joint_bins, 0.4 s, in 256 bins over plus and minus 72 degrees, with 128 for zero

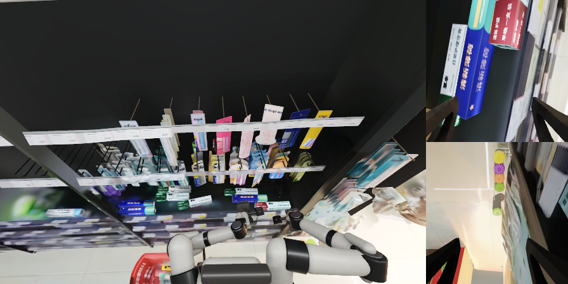R joints -52 91 -83 -126 -22 38 -53, 265 -398 121, -1 -31 -95, 100 -3 -1, 67. L joints -14 14 -74 -122 -44 77 -30, 354 -143 121, 52 -37 -77, -86 -17 -49, 74. Camera -48 44 1211, 66 0 -75, -3 -100 -3

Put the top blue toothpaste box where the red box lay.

128 128 128 128 128 128 128 193 135 146 128 106 128 125 132 209
